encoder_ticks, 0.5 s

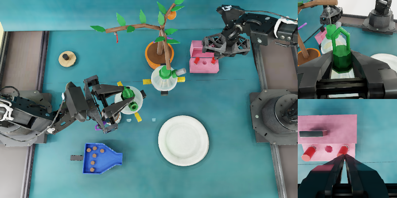R joints -47 1 36 1 51 46, 221 -247 75, 3 4 -100, -5 -100 -5, 0. L joints -15 -12 53 -57 -48 41, 28 66 234, 41 -90 -14, -91 -40 -4, 24. Camera -138 11 796, 26 0 -97, -1 -100 0
1515,2054,2459,2057,2623,2573,0,1877,1913,2656,1403,1501,2517,24

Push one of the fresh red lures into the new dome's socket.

1519,2030,2419,2060,2708,2564,27,1877,1913,2656,1403,1501,2517,0
